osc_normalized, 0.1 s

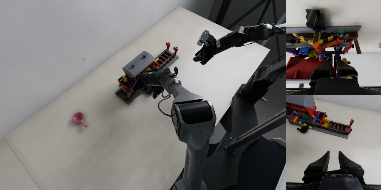R 301 -242 142, 56 13 -82, 23 -97 0, 28. L 455 45 106, 72 -2 -70, 2 100 0, 9. Camera 103 413 797, 34 -40 -85, -76 -65 0

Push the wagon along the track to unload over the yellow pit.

[0.000, 0.000, 0.000, 0.000, 0.000, 0.000, 0.44, -0.001, -0.018, 0.003, 0.000, 0.000, 0.000, 0.84]
